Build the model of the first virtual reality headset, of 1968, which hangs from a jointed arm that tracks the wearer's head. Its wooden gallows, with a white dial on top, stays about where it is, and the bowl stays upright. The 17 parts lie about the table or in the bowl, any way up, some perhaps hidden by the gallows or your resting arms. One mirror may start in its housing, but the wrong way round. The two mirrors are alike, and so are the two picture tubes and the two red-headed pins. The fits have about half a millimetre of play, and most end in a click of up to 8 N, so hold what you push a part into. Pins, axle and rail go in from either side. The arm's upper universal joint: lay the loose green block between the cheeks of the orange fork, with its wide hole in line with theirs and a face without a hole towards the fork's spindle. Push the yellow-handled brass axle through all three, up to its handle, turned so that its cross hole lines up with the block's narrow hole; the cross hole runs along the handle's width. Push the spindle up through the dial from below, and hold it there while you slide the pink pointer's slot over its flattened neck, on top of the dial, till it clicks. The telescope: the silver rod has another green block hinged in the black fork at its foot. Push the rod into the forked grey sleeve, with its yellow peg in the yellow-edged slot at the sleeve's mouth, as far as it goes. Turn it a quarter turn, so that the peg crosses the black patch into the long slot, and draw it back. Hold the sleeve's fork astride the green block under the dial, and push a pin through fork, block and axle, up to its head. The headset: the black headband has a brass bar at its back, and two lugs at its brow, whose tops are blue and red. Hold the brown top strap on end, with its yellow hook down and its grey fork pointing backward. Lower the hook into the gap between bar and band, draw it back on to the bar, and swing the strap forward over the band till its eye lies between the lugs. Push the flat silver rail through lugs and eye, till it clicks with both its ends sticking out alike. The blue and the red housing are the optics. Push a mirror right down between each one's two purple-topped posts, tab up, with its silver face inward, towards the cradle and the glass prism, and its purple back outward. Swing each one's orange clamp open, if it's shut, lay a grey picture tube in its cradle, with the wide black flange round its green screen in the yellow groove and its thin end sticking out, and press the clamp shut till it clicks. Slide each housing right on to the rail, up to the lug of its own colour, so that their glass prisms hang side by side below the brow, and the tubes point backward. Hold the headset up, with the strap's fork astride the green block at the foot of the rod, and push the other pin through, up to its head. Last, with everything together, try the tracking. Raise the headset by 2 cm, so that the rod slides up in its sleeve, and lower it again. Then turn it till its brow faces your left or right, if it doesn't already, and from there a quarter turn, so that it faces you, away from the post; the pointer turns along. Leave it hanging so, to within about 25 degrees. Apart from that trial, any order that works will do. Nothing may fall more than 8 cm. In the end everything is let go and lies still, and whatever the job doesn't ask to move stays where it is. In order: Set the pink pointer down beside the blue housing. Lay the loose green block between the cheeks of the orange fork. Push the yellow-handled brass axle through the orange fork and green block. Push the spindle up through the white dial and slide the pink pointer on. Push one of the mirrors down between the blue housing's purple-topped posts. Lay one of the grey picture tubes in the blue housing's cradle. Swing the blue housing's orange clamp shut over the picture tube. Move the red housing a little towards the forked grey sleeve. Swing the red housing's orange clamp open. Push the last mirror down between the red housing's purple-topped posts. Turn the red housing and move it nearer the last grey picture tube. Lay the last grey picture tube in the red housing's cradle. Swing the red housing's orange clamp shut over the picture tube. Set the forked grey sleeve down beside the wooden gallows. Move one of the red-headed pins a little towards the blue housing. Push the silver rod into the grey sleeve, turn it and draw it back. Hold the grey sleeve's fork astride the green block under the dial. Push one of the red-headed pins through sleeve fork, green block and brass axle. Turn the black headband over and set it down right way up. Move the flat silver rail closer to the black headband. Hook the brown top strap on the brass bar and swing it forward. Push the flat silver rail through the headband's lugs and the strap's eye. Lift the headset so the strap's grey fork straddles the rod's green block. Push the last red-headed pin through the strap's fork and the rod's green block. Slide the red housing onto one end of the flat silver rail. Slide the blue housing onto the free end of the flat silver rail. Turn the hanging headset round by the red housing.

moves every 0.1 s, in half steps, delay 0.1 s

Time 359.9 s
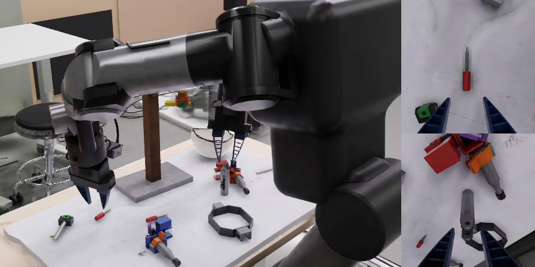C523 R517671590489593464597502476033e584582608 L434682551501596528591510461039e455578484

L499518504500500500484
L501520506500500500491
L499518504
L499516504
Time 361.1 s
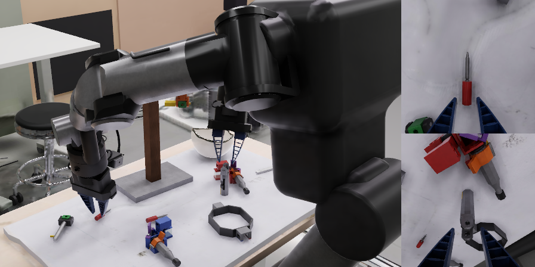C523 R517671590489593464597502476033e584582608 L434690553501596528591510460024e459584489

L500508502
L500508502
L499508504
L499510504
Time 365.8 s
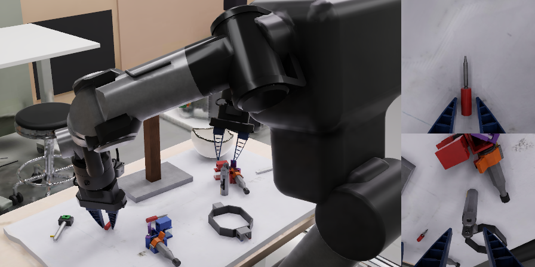C523 R518670590481593468598514484039e591581609 L442693543507596526597500477022e457588476

R504498497505494509500 L495470493
R504500499505494509500 L495466495500504502500
R502498498505494509500 L495468495500506502500
R504500499503494508500 L494468497
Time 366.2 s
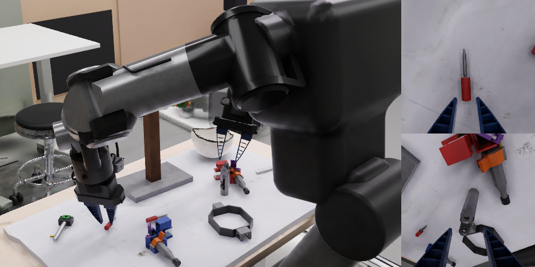C523 R518669589476593470597521489039e595580609 L441688541506597525597500474023e455585473

R504500497503494508500 L494470497502504502500
R506498497508490515500 L492478501501518506500
R509494495513484524500 L490488503498532512500
R513494494515482526500 L487492504498534514500
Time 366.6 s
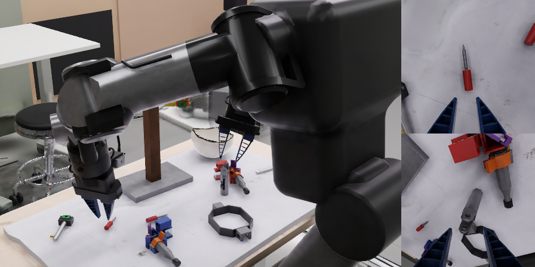C523 R519668589468591474594533498040e601578609 L440684540505597524592505462023e454582471

R515494492517482526500 L487496504500536514500
R513494492517482526500 L487496504500536514500
R515494490519482527500 L489496505498536512500
R515498492519482525500 L491496507498536512500
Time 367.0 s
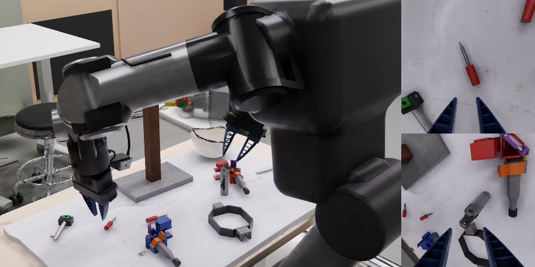C523 R520666588452586481585551516040e611576608 L437684540502597523577513438023e454581473

R515502490519484523500 L487496504498534512500
R513508492521484523500 L488496502498536514500
R514510488521484523500 L487496504498536514500
R511512491523486521500 L489496505498536512500
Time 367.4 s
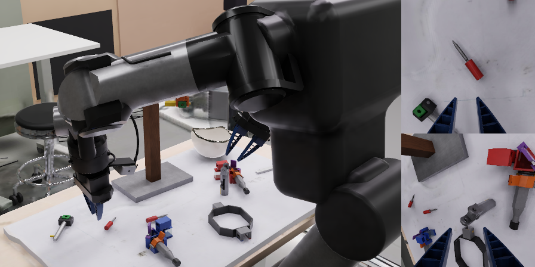C523 R522666588440579488571560536040e620577605 L435684541499598521557518420023e454581474

R511514491523488521500 L489496505498536512500
R509516489523488521500 L485498504496536512500
R512518487523488521500 L487496504496536512500
R509518489524488519500 L487496504496536512500
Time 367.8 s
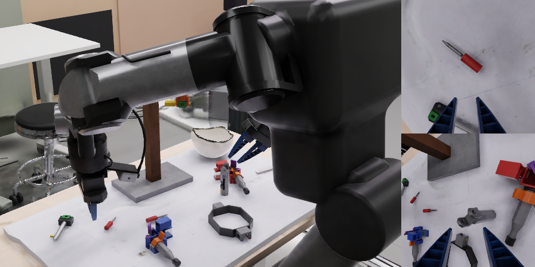C523 R523668587428569496556562555040e628584598 L433683541497598519531519407023e454580475

R511520491524490519500 L487496504496536512500
R511518493526490519500 L487496504496536512500
R513520494526492517500 L487496504496536512500
R511518493528494518500 L487496504496536512500
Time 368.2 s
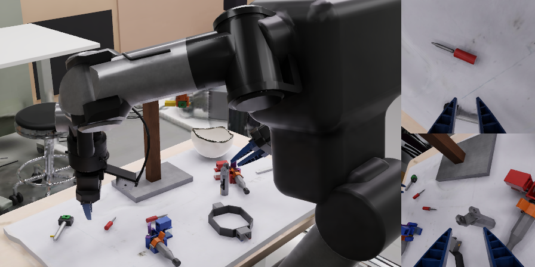C523 R523670586420560502544557570040e635592588 L431683541494598518506518402023e454580476

R511518493528496518500 L487496504496536512500
R511518495528496516500 L485496504496536512500
R510518497530496516500 L485496504495536511500
R510516497530498516500 L485496504495534511500
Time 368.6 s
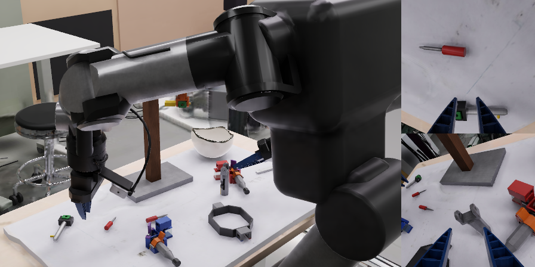C523 R524672586412547509532544584040e640602571 L428683541491598517478514404023e454579477

R512518498530500516500 L487496504495536511500
R510518497530500514500 L488496502495536511500
R512520498530502514500 L487496504493536511500
R510516499530502514500 L487496504493536509500
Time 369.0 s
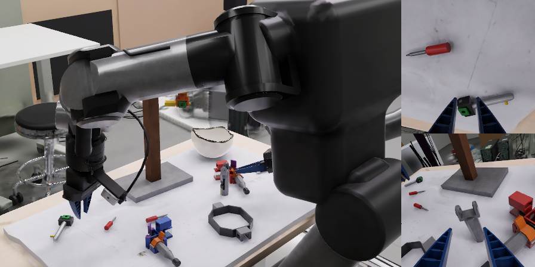C523 R525675585407531517525523594040e638612550 L426683542487598514449506414023e454578479

R510518499530504514500 L487496506493536509500
R508516499532502514500 L485496504493534509500
R508518499530502514500 L487496504493534509500
R506512501517502508500 L488496502493536509500
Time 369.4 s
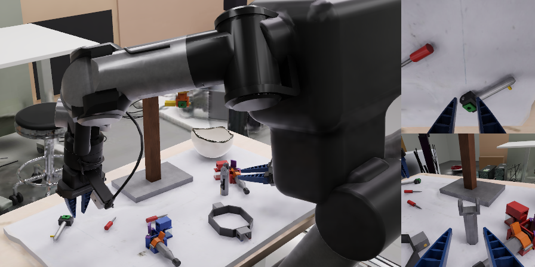C523 R527677584404518523524504597040e631617538 L424683542485598513430499429023e454578480

R502506502 L487496504493536509500
L485496504493536509500
L487496504493534509500
L492496503495520505500
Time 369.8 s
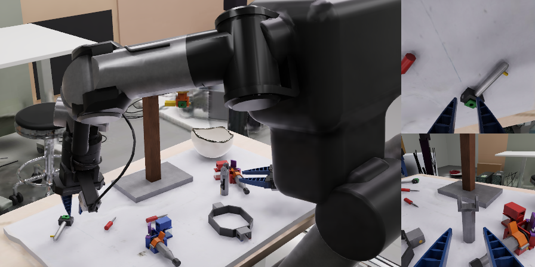C523 R528679584404515524524500597040e628619536 L421683542482598511412489454023e454578482

L491496505495518505500
Re509496511 L489496505493526507500
Re509496511 L491496505495522505500
R499502494 L492496503495522505500
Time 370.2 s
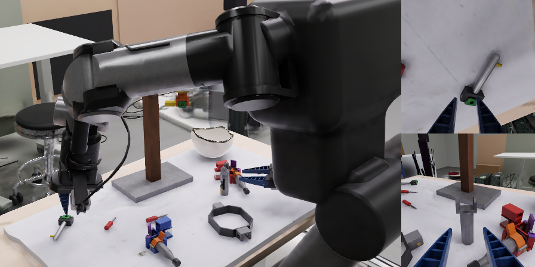C523 R527678585404514524525500597040e628619537 L420682542480598510406484469023e454578483

L490496503493528507500
L491496505495520505500
L491496505495520505500
L489496505493528507500
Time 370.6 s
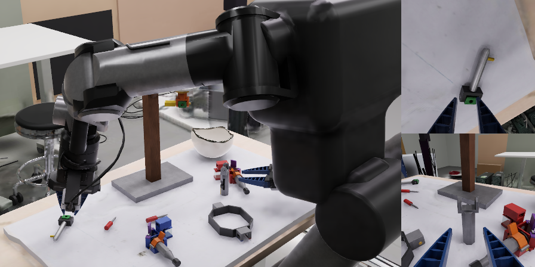C523 R527678584404515524525500597040e628618537 L418682542478597509403480487023e455577484

L489496505493522505500
L489496505493522505500
L492496503493528507500
L494496503495520505500
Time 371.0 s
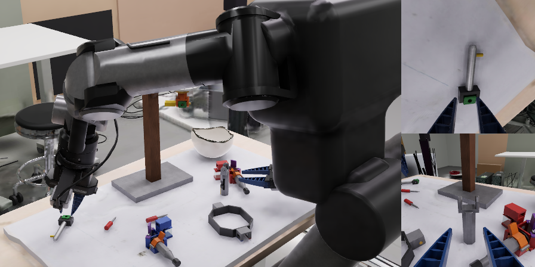C523 R527678584404515524525500597040e628618537 L416682543476597508403475507023e455577485

L496498503498508502500
Re505498509 L496496503
Re505498509 L500496502
L499496504
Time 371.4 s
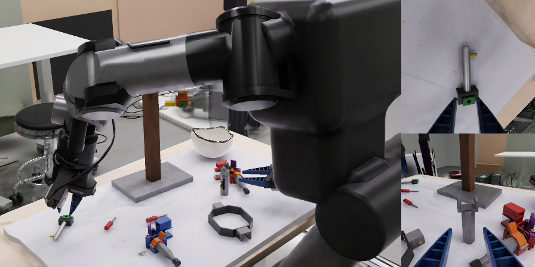C523 R528679584404515524525500597040e629618538 L416682543476597508404475511023e455577485

L499496504
L500496502
hold
hold
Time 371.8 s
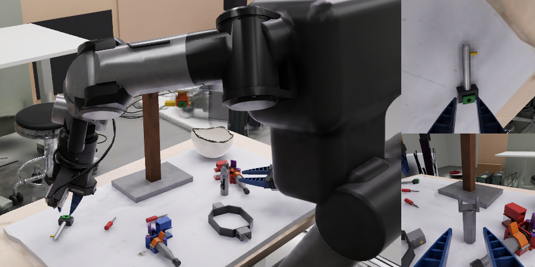C523 R527678584404515524525500597040e629618538 L416682543476597508404475511023e455577485

hold
hold
R489504505 L496512501
R481506508500502498500 L494520503
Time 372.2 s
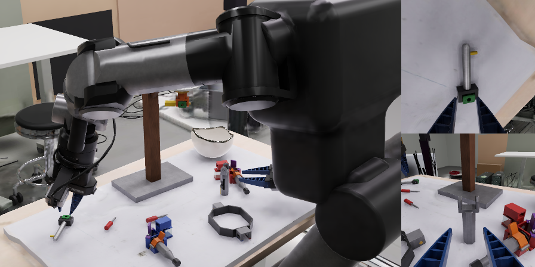C523 R527679585404515524524500597040e628618538 L415682543475596508404474511023e455578486

R477504507 L498526504
R477502503 L499524504
R479502505 L500522502
R481504504 L500520502
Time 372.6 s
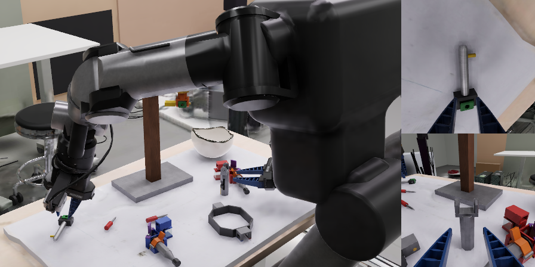C523 R523679586404516525525500597040e626620539 L414687544475596508404474511023e457581488

R488502502 L500514502
R488502500498500498500 L502512502
R488504500 L500514502
R486500502 L500514500
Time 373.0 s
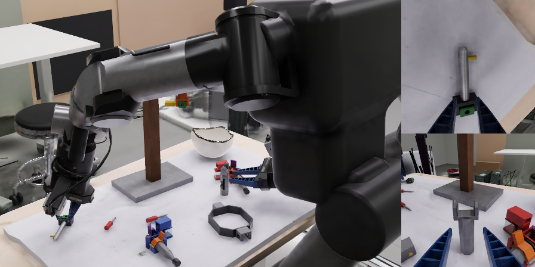C523 R521680587405517525526500597040e625620540 L414689544475596508404474511023e458583490

R490502503 L500514500
R490502501 L500512500
R490504501 L502512502
R490502501 L502512502
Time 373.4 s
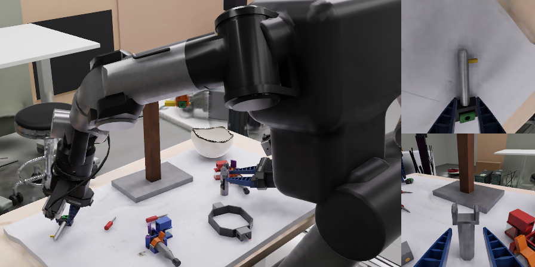C523 R519680588405517525526500597040e624621541 L413691544475596508404474511023e460585491

R492502499e500500512 L502510500
R492502499e500500512 L502506500
R492504499 L502506500
R492502503 L502506500
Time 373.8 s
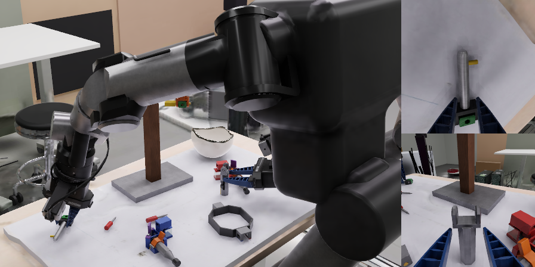C523 R517680588405517525525500597040e623621543 L413692545475596508404474511023e461586492

R490502503 L502508500
R490502501 L502506500
R490502501 L502506500
R492502501 L502506500
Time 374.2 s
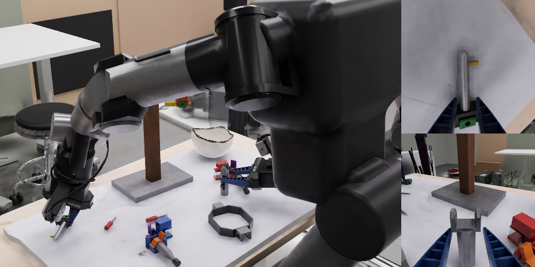C523 R515681588405517525525500597040e622622544 L413692545475596508404474511023e461587492

R494502499500502500461 L502506500502498500477
R498502498500502500461 L504504501502498500477
R500502500500500500475e503498506 L502504498500500500489
R502502500500500500479e505498509 L502504498500500500490
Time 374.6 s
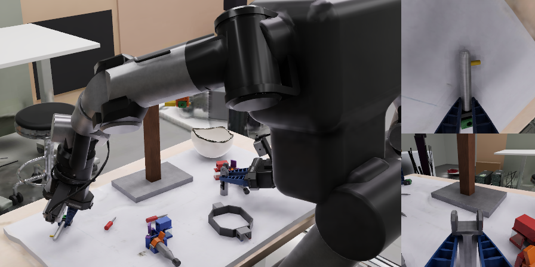C523 R514681588405516526526500597022e621622543 L413693545475596509404474510011e461587492

R500502498500500500479 L502502498500500500490
R500502498500500500479 L502502498
L502502498
hold
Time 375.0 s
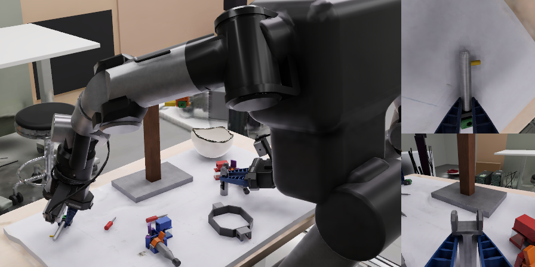C523 R514681588405516525526500597022e621622544 L413693545474596509404474510011e461587492

hold
hold
hold
hold
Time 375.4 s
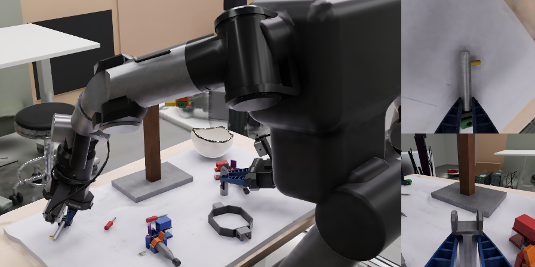C523 R514681588405516526526500597022e622622544 L413693545474596509404474510011e461587492

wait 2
R514472498 L506470497
R527444495 L511438495
R517446492 L498446504
R505466493 L495478507
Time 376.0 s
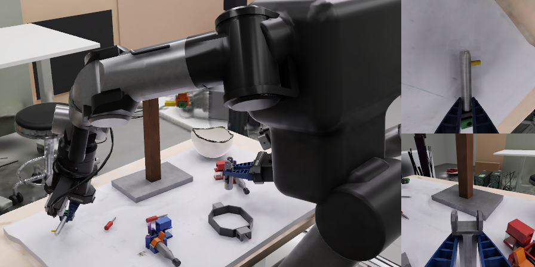C523 R517675588405517526526499597022e627619544 L414687544475596508404474510011e458582488

R499474496 L501496504
R498476498 L501496504
R498478498 L498496504
R498480498 L496496503
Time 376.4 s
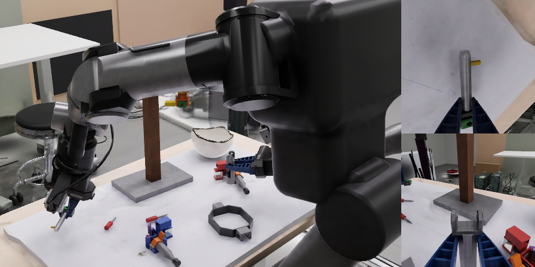C523 R518671588405517526526499597022e631617543 L415686544475596509404474510011e457580488

R498480498 L498498502
R498482498
R498484498
R496484498
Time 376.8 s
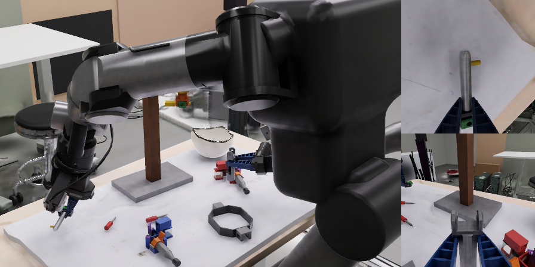C523 R518668588405517526526499597022e632616543 L414685544475596509404474510011e457580488

R496484498
R499482496
R499484496
R498484498
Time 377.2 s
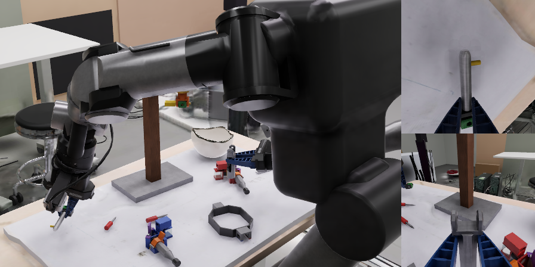C523 R518667588405517526526499597022e633616543 L414685544475596509404474510011e457580488

R498484498
R498484498
R496484498
R496484498
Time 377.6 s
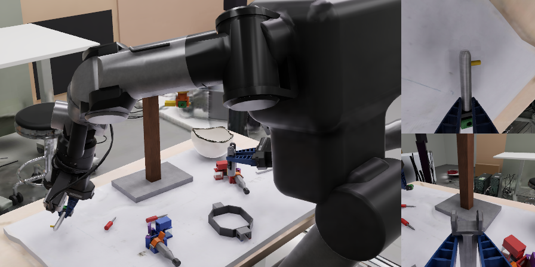C523 R518664588405517526526499597022e634615543 L414685544475596509404474510011e457580488

R498488498
R498492498
R496492498
R496492499
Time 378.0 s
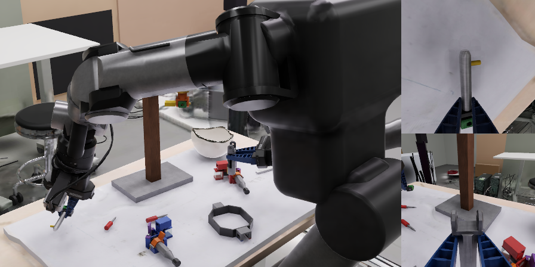C523 R518664587405517526526500597022e635615544 L414685544475596509404474510011e457580488

R496494498
R498494498
R498494500
R498496500
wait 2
R494494497502498500490e500500502
R479482487506492503490e497502510
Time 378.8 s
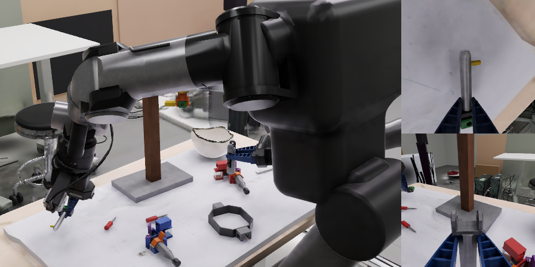C523 R518663587405516525526500597022e634615544 L414685544475596509404474510011e457580488

R461464473511482507490e493504523
R445448457517472510490e487506535
R435436439523466513490e484508546
R431426423526458513490e479506556
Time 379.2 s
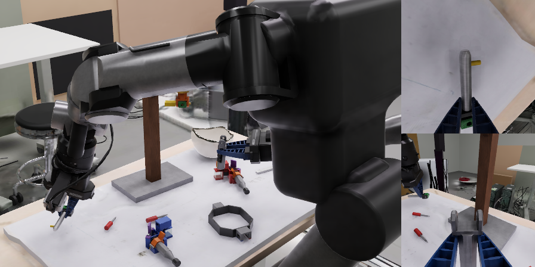C523 R508654579401508510509490599022e632616550 L414685544475596509404474510011e457580488

R436424403530452514490e476504563
R445424392536448515490e471502569
R459436380539442513490e466498574
R475448378543440512490e462492578
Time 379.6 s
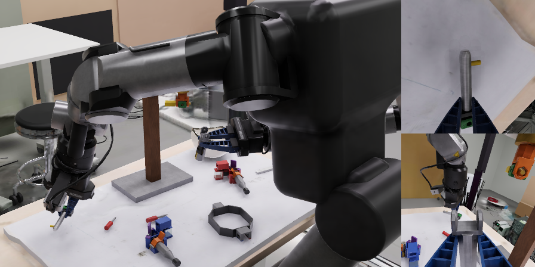C523 R497639556404501473475467591022e627616563 L414685544475596509404474510011e457580488

R495466380547440510490e459486581
R512486389550440506490e460480579
R526506405554442503490e458474579
R536522426556448503490e458468577
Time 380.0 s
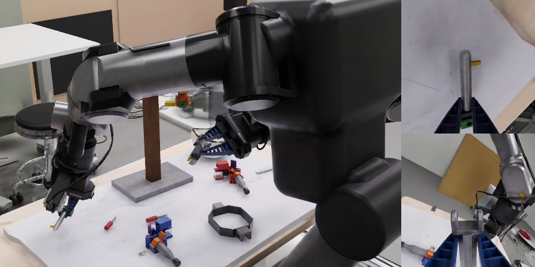C523 R499636535420511441447442561022e620613577 L414685544475596509404474510012e457580488

R543536451556452501490e461462572
R545548476559456497490e461458568
R542552503559462497490e464454562
R537552523557468497490e467454554
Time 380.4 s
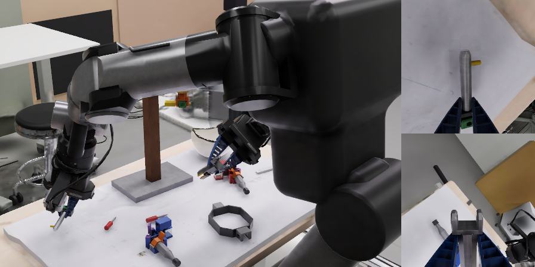C523 R508645526443539428433427513022e612606590 L414685544475596509404474510012e457580488

R529548540555474499490e470454549
R522540549548480500490e475454541
R517532555544484500490e479458536
R511524556538488499490e482464528
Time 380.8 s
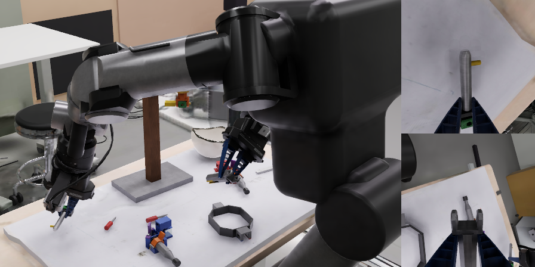C523 R514656536456568441433432472022e607596600 L414685544475596509404474510012e457580488

R506516549532490500490e485470522
R501510538524494501490e490476515
R499504524514496502490e495486509
R501502510e499494504
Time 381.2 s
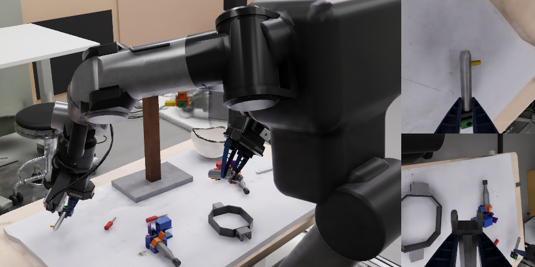C523 R515658543459577451435438457022e604592603 L414685544475596509404474510012e457580488

R499500504
hold
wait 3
L510500503501496496490e500500502
L540502517506486485490e500500502
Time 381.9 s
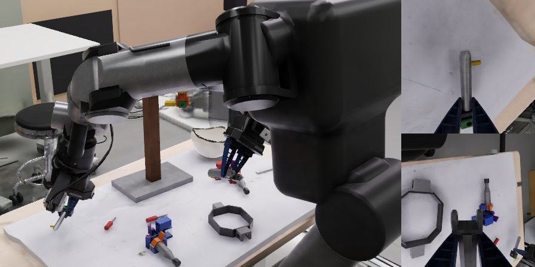C523 R515658544459577451435438457022e604591604 L415685544475596509404474510011e457580488

L580504535514472472490e500500500
L619502548517460462490e500500500
L648494553516452452490e500500500
L668480556514448441490e500500498
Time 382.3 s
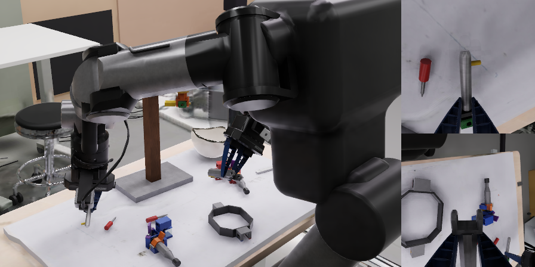C523 R515658544459577451435438456022e604591604 L433685552494599514401496484011e457580488

L677466553508448437490e500500500
L679452547502450436490e500500500
L671440538494454439490e500500500
L654432528489460442490e500500500
